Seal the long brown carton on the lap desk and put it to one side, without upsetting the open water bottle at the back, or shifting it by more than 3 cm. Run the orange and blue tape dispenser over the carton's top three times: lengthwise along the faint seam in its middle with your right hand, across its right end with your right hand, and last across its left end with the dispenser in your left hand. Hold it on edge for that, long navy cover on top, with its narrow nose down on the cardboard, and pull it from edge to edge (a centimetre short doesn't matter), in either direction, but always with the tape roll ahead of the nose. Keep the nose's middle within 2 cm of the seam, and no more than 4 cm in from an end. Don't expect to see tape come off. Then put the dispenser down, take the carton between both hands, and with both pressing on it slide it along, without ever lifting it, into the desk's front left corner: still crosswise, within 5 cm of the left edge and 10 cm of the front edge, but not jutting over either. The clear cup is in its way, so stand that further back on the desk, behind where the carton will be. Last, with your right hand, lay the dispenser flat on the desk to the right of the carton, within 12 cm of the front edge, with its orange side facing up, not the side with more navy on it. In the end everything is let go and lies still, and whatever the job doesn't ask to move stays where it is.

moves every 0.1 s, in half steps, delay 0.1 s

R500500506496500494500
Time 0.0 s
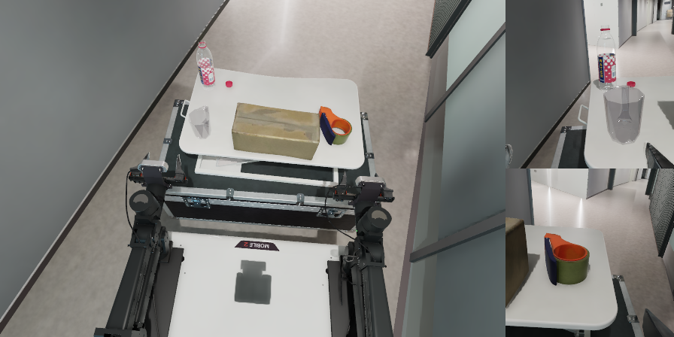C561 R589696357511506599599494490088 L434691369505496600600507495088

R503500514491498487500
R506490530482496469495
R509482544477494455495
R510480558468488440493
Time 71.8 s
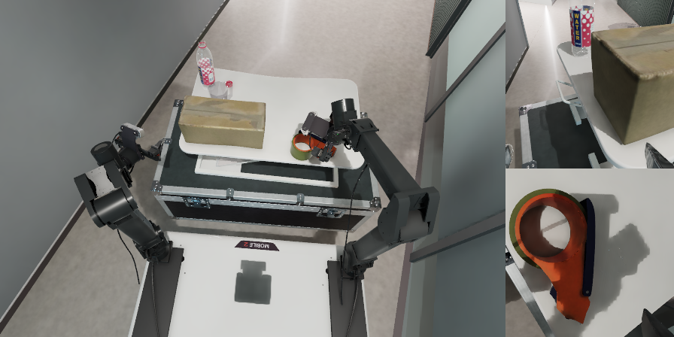C561 R564698392490585552546458578086 L418704398542521588590499457087

done
